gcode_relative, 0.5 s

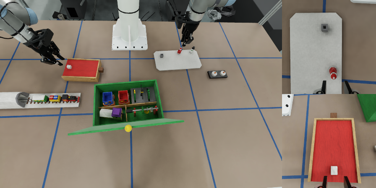R 307 -401 109, 2 34 -94, 100 -6 0, 37. L 164 358 109, 0 0 -100, -100 -5 0, 38. Camera 804 7 707, -41 7 -91, 6 100 5

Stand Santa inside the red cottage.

T1 G91 G1 X0.0 Y0.0 Z0.0 A0.0 B0.0 C0.0 S37.8
T2 G91 G1 X0.2 Y0.5 Z-15.6 A0.0 B0.0 C0.0 S38.5
